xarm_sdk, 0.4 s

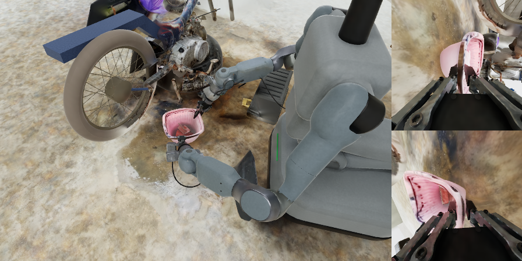R 481 -173 123, 44 31 -85, -69 -49 -53, 18. L 531 9 156, 36 -74 -57, 18 -55 82, 15. Camera 304 670 1151, 12 -58 -80, -98 -21 0
right.set_servo_cartesian([481.1, -172.7, 122.8, -147.7, -0.2, -54.7])
right.set_gripper_position(149)
left.set_servo_cartesian([531.5, 9.0, 155.7, 124.8, -3.9, 23.6])
left.set_gripper_position(125)

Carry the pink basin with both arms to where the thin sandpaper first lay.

right.set_servo_cartesian([522.6, -117.3, 119.8, -147.1, -0.2, -52.6])
right.set_gripper_position(0)
left.set_servo_cartesian([566.8, 61.8, 144.6, 125.2, -3.9, 25.1])
left.set_gripper_position(0)
